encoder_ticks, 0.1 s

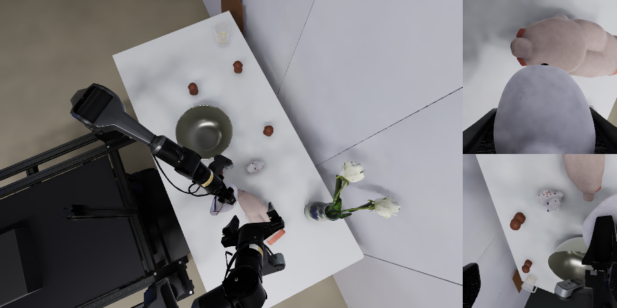R joints 1 79 -72 31 65 79, 331 -194 291, 37 49 -79, -92 6 -40, 99. L joints -54 113 -79 -9 25 -73, 285 -108 140, 25 -51 -82, 36 -73 57, 60. Camera 279 -163 953, 10 21 -97, 91 -41 0
2060,2942,1227,2405,2783,2949,99,1436,3329,1148,1942,2331,1212,60

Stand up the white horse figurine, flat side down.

2056,2941,1232,2402,2772,2937,100,1416,3381,1078,1840,2449,1197,19
